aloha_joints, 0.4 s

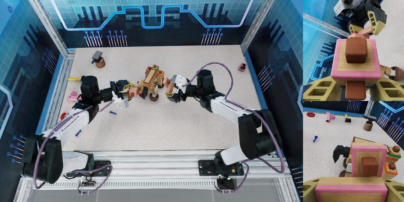R joints 17 85 43 14 -43 -35, 337 -76 173, 40 85 -34, 91 -33 23, 63. L joints -15 71 36 21 54 75, 296 93 230, 36 -92 -16, -49 -4 -87, 31. Camera -165 -2 933, 49 1 -87, -1 -100 -2
[-0.257, 1.241, 0.624, 0.359, 0.936, 1.302, 0.33, 0.303, 1.476, 0.754, 0.236, -0.754, -0.616, 0.68]

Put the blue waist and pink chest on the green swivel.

[-0.256, 1.238, 0.623, 0.374, 0.938, 1.292, 0.19, 0.362, 1.506, 0.742, 0.463, -0.892, -0.878, 0.53]
